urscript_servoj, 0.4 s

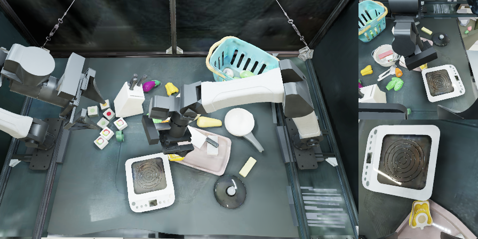R joints -4 124 104 -53 -19 -16, -34 -26 79, -32 27 -91, 91 34 -23, 67. L joints -1 63 77 -55 -1 -1, -15 191 289, -3 -75 -66, -100 4 0, 73. Camera -283 -23 827, 42 0 -91, 0 -100 0
servoj([-0.0707, 2.1699, 1.8093, -0.9301, -0.3374, -0.2866]) # right
rq_move(24) # right
servoj([-0.0187, 1.1043, 1.3460, -0.9566, -0.0192, -0.0174]) # left
rq_move(3) # left

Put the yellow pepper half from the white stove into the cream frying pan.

servoj([-0.0778, 2.1983, 1.8303, -0.9556, -0.3491, -0.3009]) # right
rq_move(22) # right
